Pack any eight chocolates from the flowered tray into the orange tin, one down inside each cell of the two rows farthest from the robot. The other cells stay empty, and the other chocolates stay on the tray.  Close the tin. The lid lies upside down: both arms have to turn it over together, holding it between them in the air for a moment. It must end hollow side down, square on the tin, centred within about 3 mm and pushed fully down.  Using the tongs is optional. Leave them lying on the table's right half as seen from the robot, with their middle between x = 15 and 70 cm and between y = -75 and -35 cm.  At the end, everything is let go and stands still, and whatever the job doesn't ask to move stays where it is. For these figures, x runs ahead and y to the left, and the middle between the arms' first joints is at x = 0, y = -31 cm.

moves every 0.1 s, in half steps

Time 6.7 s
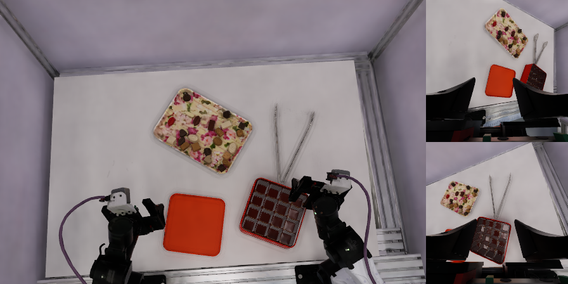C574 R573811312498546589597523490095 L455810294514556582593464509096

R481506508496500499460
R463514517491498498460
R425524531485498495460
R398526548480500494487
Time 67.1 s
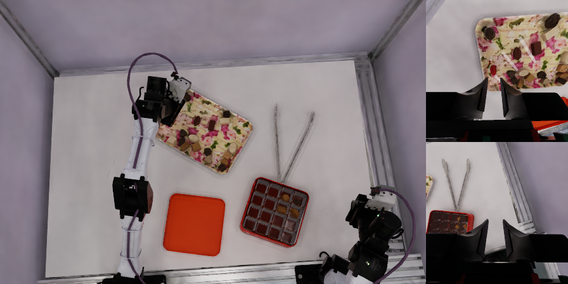C574 R611817298518557580597500477038 L468848377529588539582498443033

L493508506495464495500
L491516506493464497500
L491526506494472499500
L493538504494484501500
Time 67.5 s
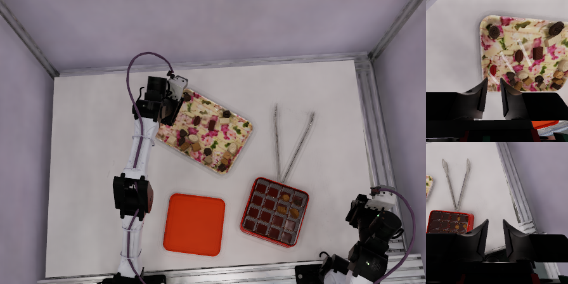C574 R611817298518557580597500477038 L467850377525589539588495454033

L495544505494490501500
L495546505495494503500
L497550503495494503500
L495548503495496503500
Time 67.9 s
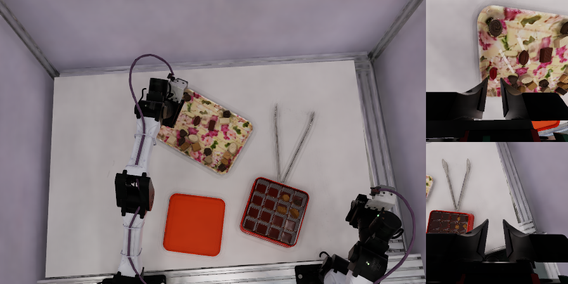C574 R611817298518557580597500477038 L467857377524590536589494455033

L495538503497496503500
L495532503
L497528503
L497520503
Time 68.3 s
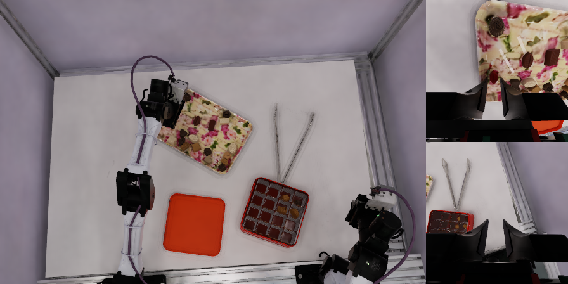C574 R611817298518558580597500477038 L467861377524590536589494455033

L496518499
L495516497497496503500
L495516495497496503500
L495514495497496503500
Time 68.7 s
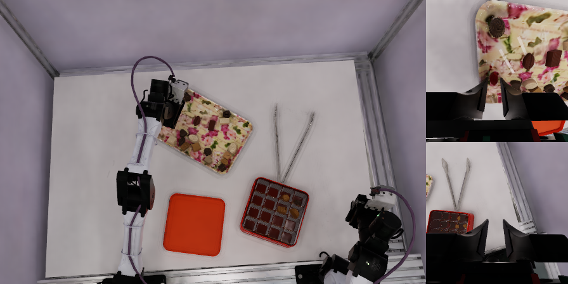C574 R611818298518558580597500477038 L467862378524590536589494455033

L495510495
L495508497
L495508497
L497504497
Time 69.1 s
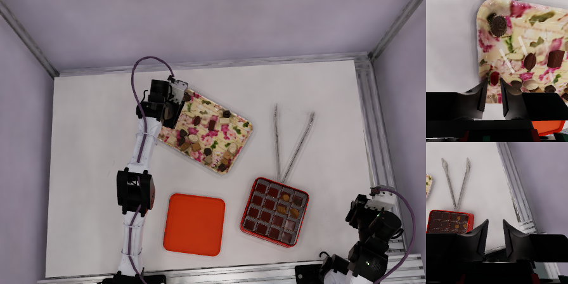C574 R611818298518558580597500478038 L467862377523591536590494456033

L497504497
L499504496
L499504496498500500475
L499502496498500500475
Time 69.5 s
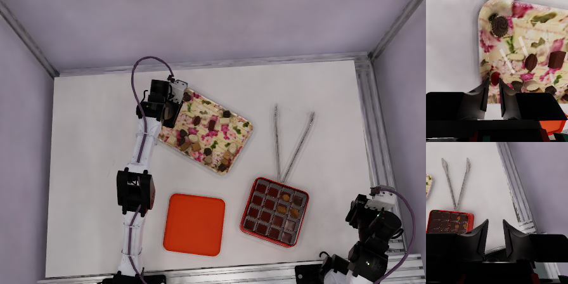C574 R611818298518558580597500478038 L466862378522591536590495457023

L499502496498500500483
L501502496498502498488
L502480500502500500488
L500458502506500499488
L515420486506500499490
L528382471
L557346444504498499490
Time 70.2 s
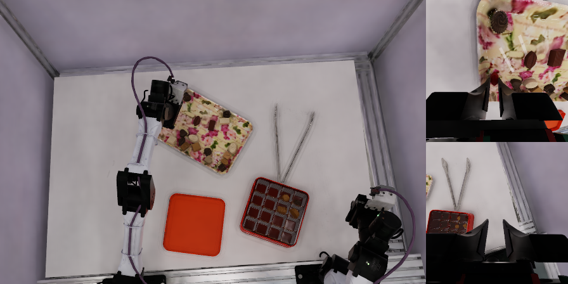C574 R611818298518558580597500478038 L467861375521592533591494458020

L586312427508496500490
L618322408511496502490
L633354392511494502490
L636408377506492501490
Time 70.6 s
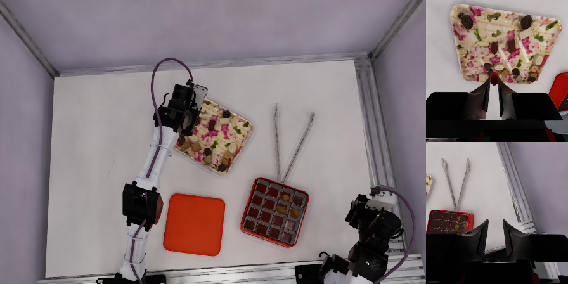C574 R611818298518558580597500478038 L485841361520592534590496457020

L630444378504488501490
L627460391506486501490
L628456403512484499490
L631446407516484496490
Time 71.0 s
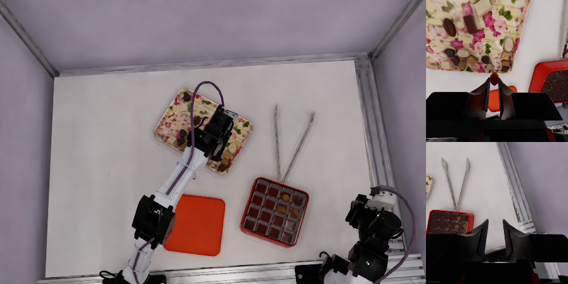C574 R611818298518558580597500478038 L506843340515595529591499458020

L632442402516484496490
L632438402515482495490
L629442399513482495490
L626442398511482495490
